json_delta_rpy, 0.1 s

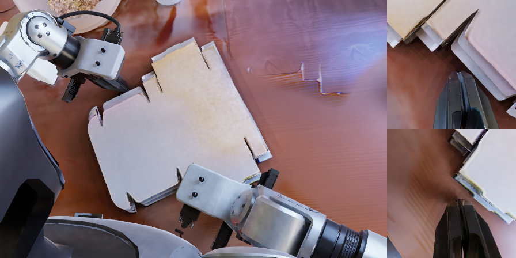R 125 -72 12, 20 38 -90, 93 -36 5, 0. L 301 123 12, -12 -46 -88, -97 26 0, 0. Camera 6 -197 721, 30 25 -92, 11 -97 -23

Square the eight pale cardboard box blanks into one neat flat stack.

{"right": {"position": {"x": 0.7, "y": 0.8, "z": 0.2}}, "left": {"position": {"x": -2.0, "y": 0.8, "z": 0.9}, "rotation": {"roll": -0.5, "pitch": 0.1, "yaw": -1.3}}}
